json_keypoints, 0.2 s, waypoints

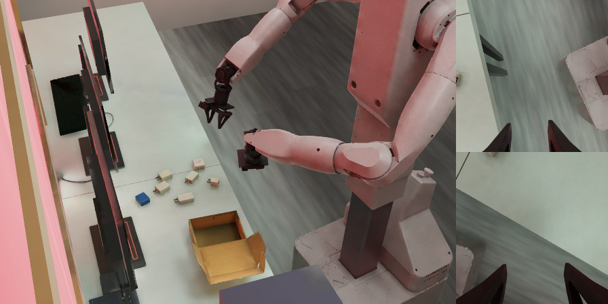R 418 -510 85, 32 11 -94, 31 -95 0, 53. L 447 -179 121, -20 -37 -91, -91 42 3, 32. Base. Head 0 40. Camera 1297 1159 1548, -37 -66 -65, -87 49 0
{"right": {"points": [379.7, -523.2, 198.1, 407.0, -475.7, 85.3, 429.8, -544.9, 85.2]}, "left": {"points": [471.5, -134.7, 229.4, 423.8, -168.2, 121.3, 470.8, -189.9, 119.7]}, "base": [0.0, 0.0, 0.000], "head": [0.000, 0.697]}

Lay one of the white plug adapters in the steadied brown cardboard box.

{"right": {"points": [378.3, -523.3, 197.2, 406.2, -475.0, 84.8, 428.5, -545.0, 84.3]}, "left": {"points": [471.1, -134.4, 229.3, 423.9, -168.3, 121.2, 470.9, -189.6, 119.7]}, "base": [8.1, 6.1, 0.013]}
